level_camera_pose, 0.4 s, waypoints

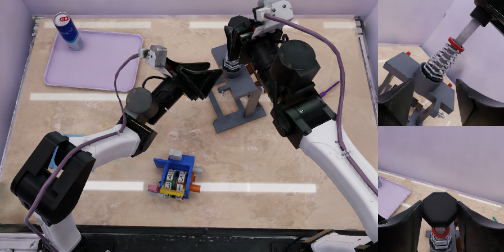R 95 548 445, -35 -1 94, 94 -1 35, 46. L 36 671 419, 69 -23 68, 45 -60 -66, 57. Camera 907, -2 93 37, 100 2 0
R524637361465499594594499535046 L509668355569477568545440434057

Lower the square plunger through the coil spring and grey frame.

R524640361465499594594500535043 L509668355569476569545440434057
